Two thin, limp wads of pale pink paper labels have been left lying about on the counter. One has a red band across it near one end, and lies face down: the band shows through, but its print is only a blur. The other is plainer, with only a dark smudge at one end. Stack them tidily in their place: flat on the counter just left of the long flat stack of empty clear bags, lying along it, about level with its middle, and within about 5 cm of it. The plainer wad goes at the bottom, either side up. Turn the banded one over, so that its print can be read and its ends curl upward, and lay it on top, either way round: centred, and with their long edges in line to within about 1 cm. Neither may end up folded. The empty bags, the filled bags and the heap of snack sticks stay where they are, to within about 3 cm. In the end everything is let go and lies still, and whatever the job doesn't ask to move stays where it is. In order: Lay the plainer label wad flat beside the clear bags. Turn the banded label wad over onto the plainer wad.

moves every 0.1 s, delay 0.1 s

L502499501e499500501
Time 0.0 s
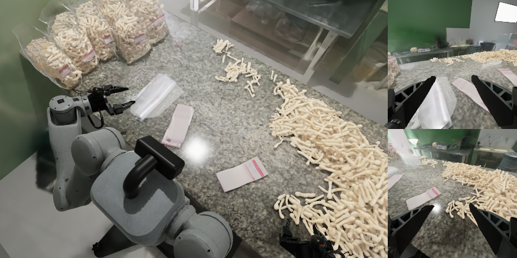C561 R584700276523559577595501470082e505702204 L431696403584525547549499413083e386710301

L506496503501502501500e495498505
L513492505502504501500e490496511
L520488507502505502500e485494516
L527486508502507503500e482491521
L534484507503510503500e478487527
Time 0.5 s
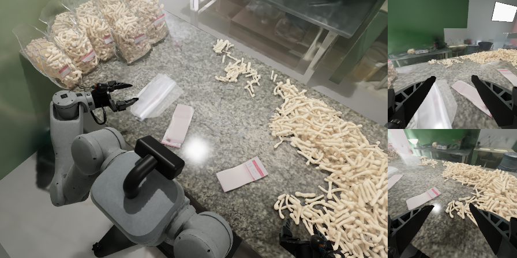C561 R584700276523559577595501470082e505702204 L438692406587526543544502410083e381707308

L541485505503511504500e476484532
L546487502502512506500e476480536
L551490498501513507500e476476540
L554495493501513508500e478471543
L556501487500514509500e481467545
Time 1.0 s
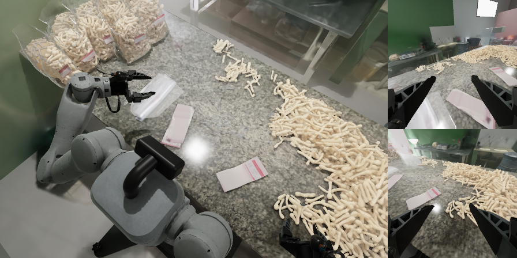C561 R584700276523559577595501470082e505702204 L461685407591532526525508404083e371696326

L556508480498515511500e485463548
L553516475498514513500e490460550
L549524470498514515500e495457550
L543533466497513517500e501454550
L535539464497512518500e507452549
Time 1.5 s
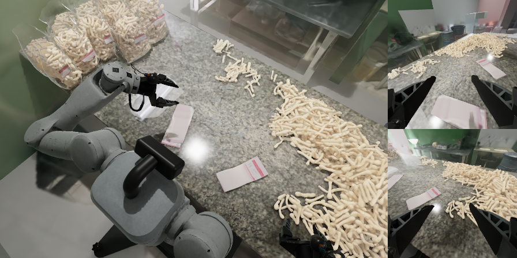C561 R584700276523559577595501470082e505702204 L486694395585553505501507400083e367677349

L525545462497512520500e513451546
L515550462498511522500e519451543
L504552464499509523500e524453539
L494551466500508523500e527455535
L485552469501508523500e531458531
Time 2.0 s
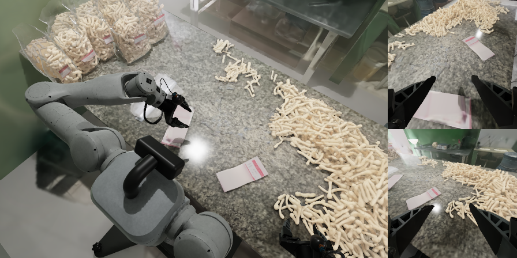C561 R584700276523559577595501470082e505702204 L492718378560580491485501401083e376654369

L478548474502508523500e533460526
L472541482504507522500e534463522
L469537485504506520500e534468517
L467532489505505519500e532471513
L468525494505505517500e530476510
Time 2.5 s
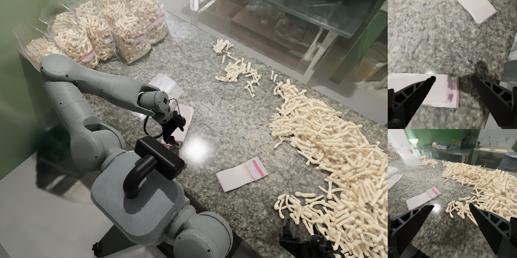C561 R584700276523559577595501470082e505702204 L479739370526596493475499403083e391637380

L471520496504504514500e526480507
L475515499504503511500e521485505
L481510499503503508500e516489503
L489505499502502505500e510494502
L496502500e505498501
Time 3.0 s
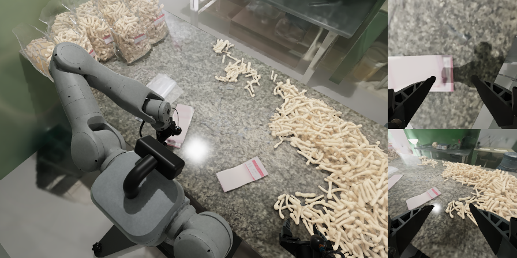C561 R584700276523559577595501470082e505702204 L468745369509600497470500404083e401630383

hold
hold
hold
hold
L500501500500500500460
L500505501500500500460
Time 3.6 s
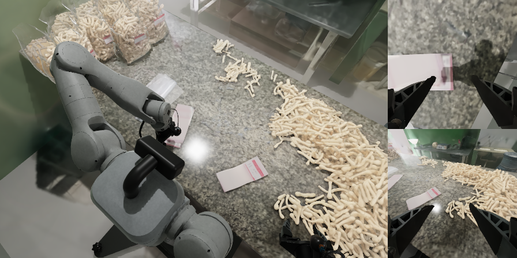C561 R584700276523559577595501470082e505702204 L468746369509600498470500405069e403629383

L501507501500500500461e515492503
L501506501500499500480e517489502
L498504503501500501492
L500504503
L500504502
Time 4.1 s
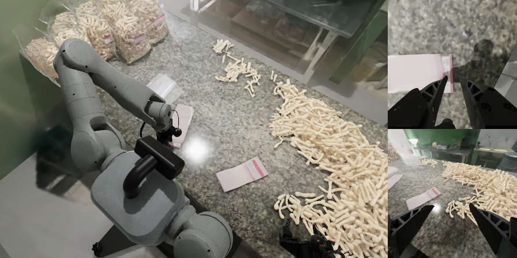C561 R584700276523559577595501470082e505702204 L468748369509600498470500405031e407627384

L501505501e511496502
L501507502500499500500e513496502
L499508503
L499507502
L500506501
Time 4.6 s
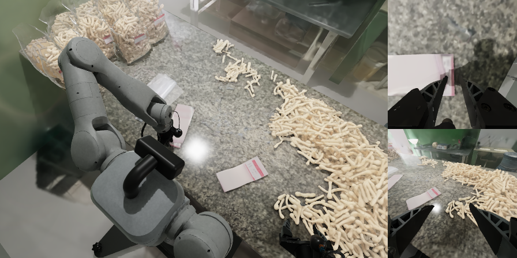C561 R584700276523559577595501470082e505702204 L468751369509600498471500404031e411627385

L501505501
L501505500
L500505500
L500504500
L500504501
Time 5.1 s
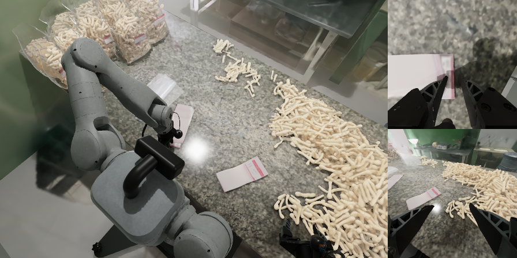C561 R584700276523559577595501470082e505702204 L469753369509600498471500404031e412628386

L500503501
L500501501
L500499501
L500498501
hold
L499501500
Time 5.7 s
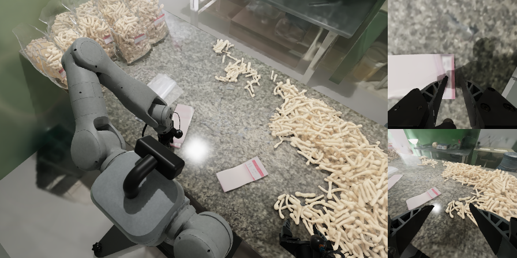C561 R584700276523559577595501470082e505702204 L469753370509600498471501404030e412628386

L499503499
L500504499499500500470
L500503500499500500470
L499503496499500501482
L499501499500499500492e504502502
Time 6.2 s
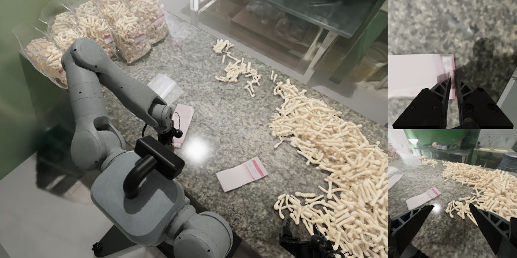C561 R584700276523559577595501470082e505702204 L469753370508600498471500404009e412628385

L499500499499500500492
L499500500499500500492
hold
L499501500
hold
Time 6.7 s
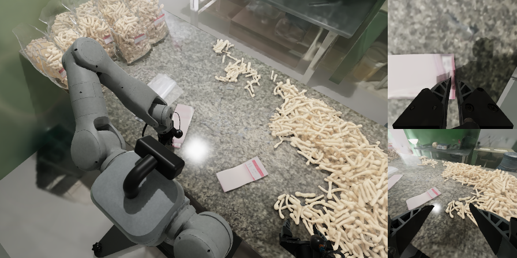C561 R584700276523559577595501470082e505702204 L469753370508600497471500404009e412626385

hold
L500500500
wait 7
L501493503501500500492
L502486505502500499492
L506471515505500497492
L508460523507500497492
L514455535511500495492
L516455541513500495492e490471478
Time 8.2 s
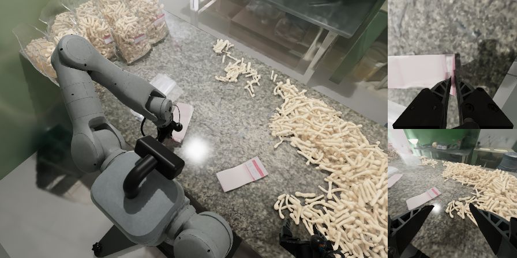C561 R584700276523559577595501470082e505702204 L471740378510599506471509405009e407620380

L515456542513500495492e495470478
L514456544514500496492
L514457545514500495492
L514458545514500495492
L514459545514500496492e502480483
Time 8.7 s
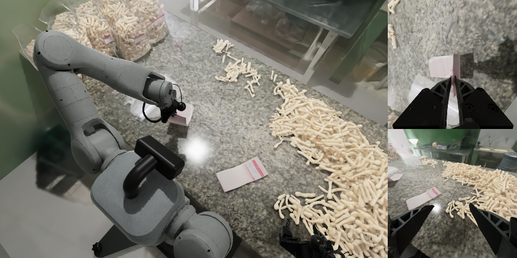C561 R584700276523559577595501470082e505702204 L477719399518594528473532409009e404609371

L514459544514500496492e506480484
L513459544514500496492
L513459544514500496492
L512456538511500496492
L511451531509500497492
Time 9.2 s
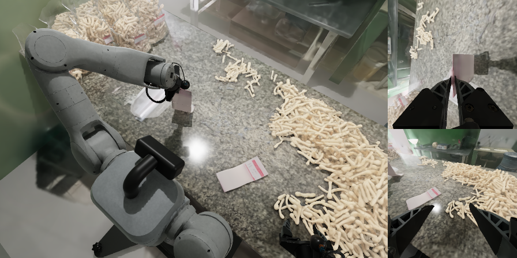C561 R584700276523559577595501470082e505702204 L483700420523585548476552418009e404602364

L507446518507500498492
L504444507504501499492
L502456503
L502469504
L501486501
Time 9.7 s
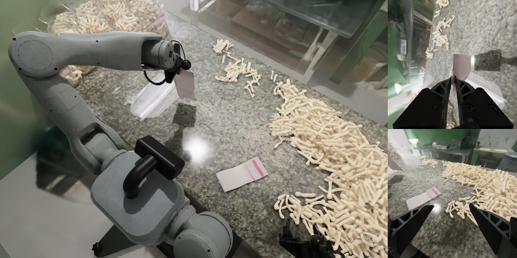C561 R584700276523559577595501470082e505702204 L485679425525582552476557421009e403597357

L501493501e502496494
L501497500e502497496
L500497501
L501498501
L501498501
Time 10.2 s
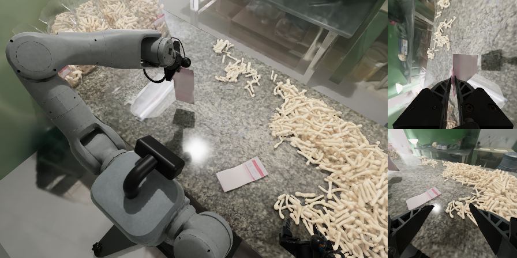C561 R584700276523559577595501470082e505702204 L485678425525582552476557422009e404596355

hold
hold
hold
L502498503500500499492e500501501
L507496512502501497492e500503505
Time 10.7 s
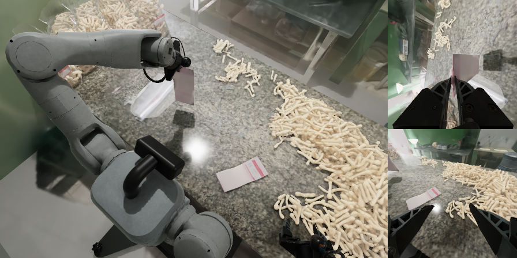C561 R584700276523559577595501470082e505702204 L486677425525581553476558422009e404597356

L512494524503503494492e501506510
L515492537505504491492e501510515
L514490549507503489492e501513520
L512490557508504488492e502516523
L506491564509504488492e502520525
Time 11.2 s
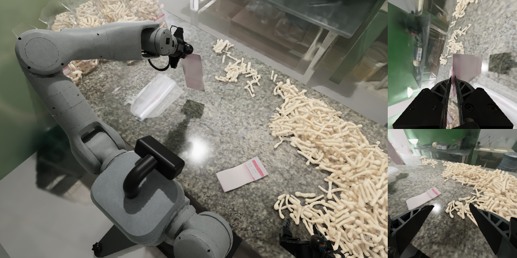C561 R584700276523559577595501470082e505702204 L494670446543568559481571432009e404601363

L497493570510503488492e501523526
L488496572512503489492e501526527
L476501572513502491492e499528526
L465507568512502493492e498530524
L455513562512503495492e497532522
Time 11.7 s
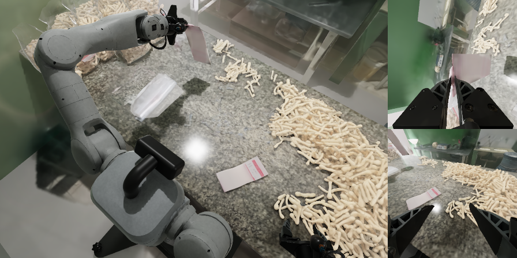C561 R584700276523559577595501470082e505702204 L489664481560543568492588452009e404613374

L447518554511503497492e495532519
L440524544510502500492e494532516
L437527534509502502492e492531513
L438529524507503503492e492529510
L439529516505503504492e492527508
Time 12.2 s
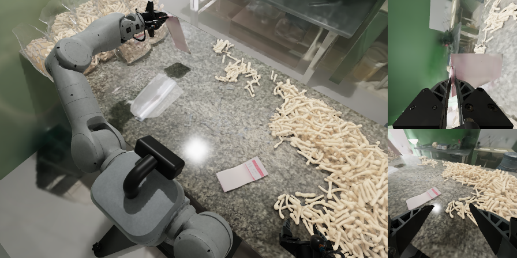C561 R584700276523559577595501470082e505702204 L463672501567528569490595472009e402627382

L443528509503503506492e492524505
L449525504502502506492e492520503
L458520501501501504492e493516502
L469517499500501503492e495512501
L480511499e497508501
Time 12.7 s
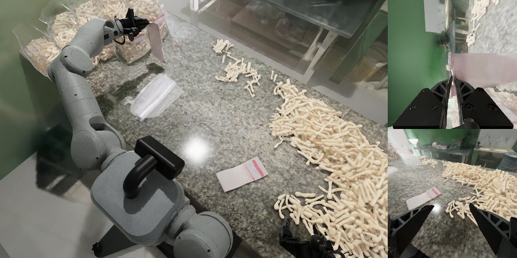C561 R584700276523559577595501470082e505702204 L442681503568530567481595477009e399636384

L490507500e499504501
L496503500
L499502500
hold
hold
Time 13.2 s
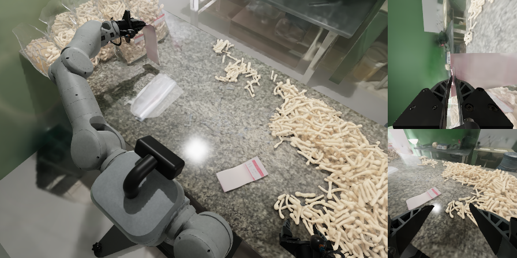C561 R584700276523559577595501470082e505702204 L439683503568530567481595476009e398638384

L499502500
hold
hold
L498505497
L496510495499501501492
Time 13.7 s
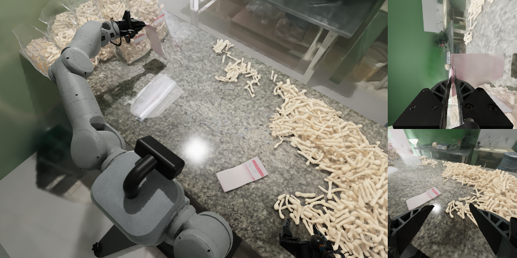C561 R584700276523559577595501470082e505702204 L439683503568530567481595477009e398638384

L494514494
L494515495499500502492
L494516494
L495514494
L495514494499500501492
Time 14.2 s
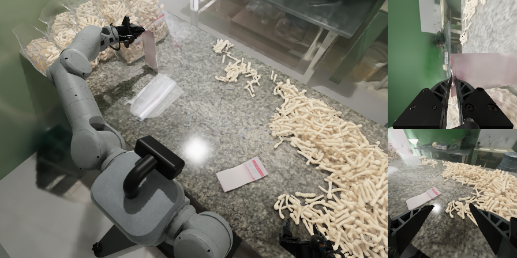C561 R584700276523559577595501470082e505702204 L437690500568532566479595476009e396638383

L495515494
L494510492498500501492
L491507490497500501492
L490505488497500501492e482500490
L491504489498500501492e482500489
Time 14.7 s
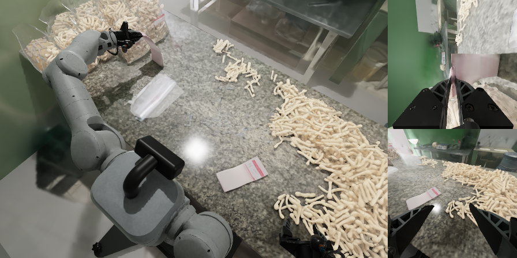C561 R584700276523559577595501470082e505702204 L433695496567538564475593472009e392638381

L492502489499500500492
L491503489498500501492
L491503489498500501492
L492502489498500501492
L495502492
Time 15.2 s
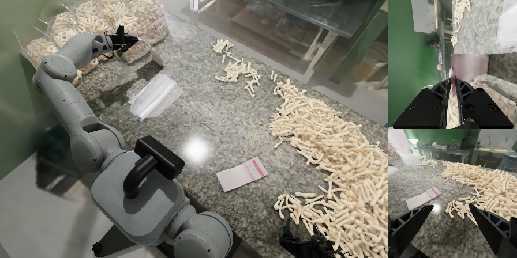C561 R584700276523559577595501470082e505702204 L428697490566541563473591469009e386638376

L495501493499500501492
L492504490498500502492
L491504489
L492503489498500501492
L492503489
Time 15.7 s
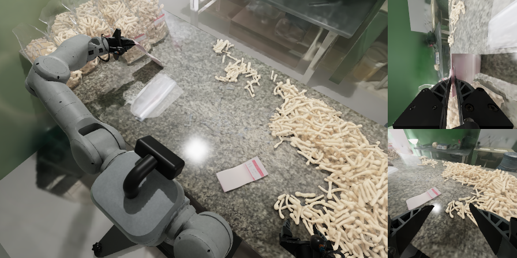C561 R584700276523559577595501470082e505702204 L424699486564545562471589466009e383635373

L492502489498500502492
L492502489
L493502489498501502492
L495502492
L495503493
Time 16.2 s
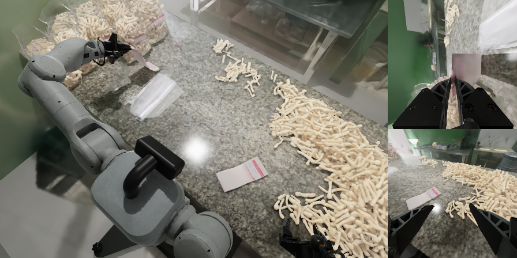C561 R584700276523559577595501470082e505702204 L420701481563548560468587463009e382632371

L494505491499500501492
L493507489498500502492
L493505490498500502492
L492506490
L492506490499500501492e496498495
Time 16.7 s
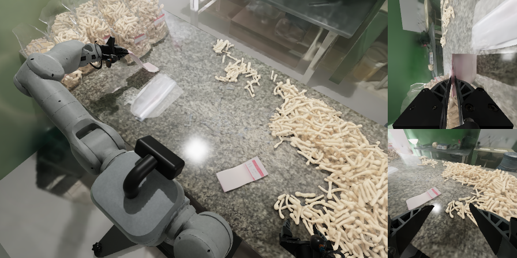C561 R584700276523559577595501470082e505702204 L416704476562551560467586461009e382629370

L492507490498500502492
L493506490
L495505493499500501492
L495505493498501501492
L494506491498501502492
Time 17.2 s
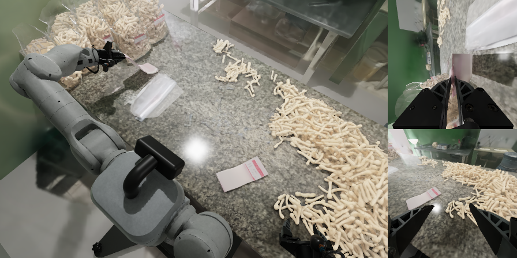C561 R584700276523559577595501470082e505702204 L412707472561554558465584459009e381628368

L491508490
L492507490499500502492
L492508490498500502492
L493507491
L493508490498500501492
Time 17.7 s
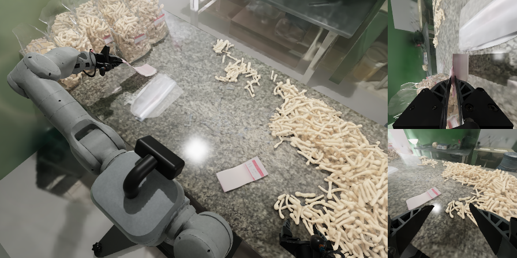C561 R584700276523559577595501470082e505702204 L408711467560557557463582457009e381626367

L493508490
L495505493499500501492
L495506493498500502492
L494508492
L493510491498501502492
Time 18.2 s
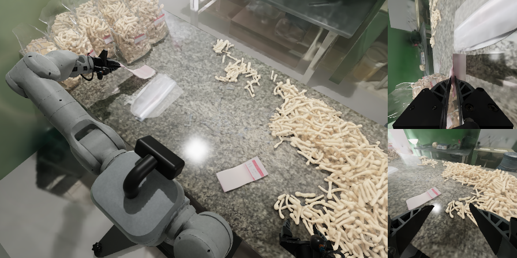C561 R584700276523559577595501470082e505702204 L405715463558560555461580454009e381626367

L493511490
L493511491498500501492
L493512490
L494512490498500502492
L494513490497500502492
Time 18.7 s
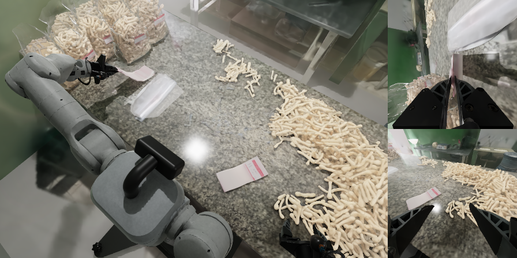C561 R584700276523559577595501470082e505702204 L401720459557563554459578452009e381626367

L496508493
L496509494
L495512493498500501492
L494515492
L494515493498500502492
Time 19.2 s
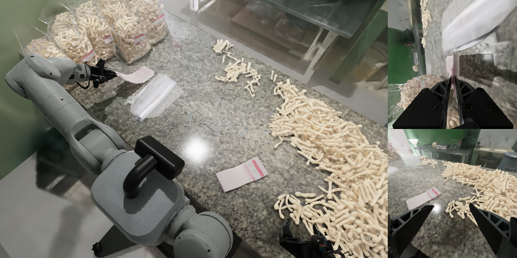C561 R584700276523559577595501470082e505702204 L399725456556565552458576450009e380627367

L494515493498500502492
L494514493498500502492
L494514492498500502492
L495514493498500502492
L496511494
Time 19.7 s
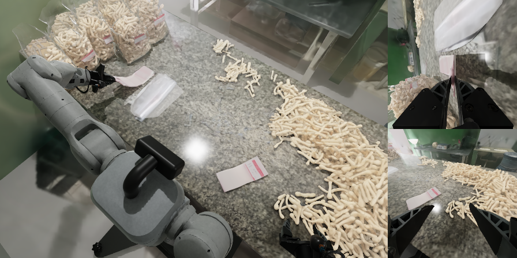C561 R584700276523559577595501470082e505702204 L396731453553568550455573448009e380629368

L496511494498500501492
L495512494498500501492
L494515493497500502492
L494515493497500502492
L495514493
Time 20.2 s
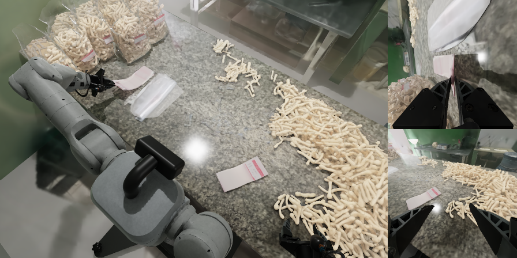C561 R584700276523559577595501470082e505702204 L393737450552571548454570446009e379632368

L495515493498501502492
L494515492497500502492
L495514493498500502492
L496510495
L496510495
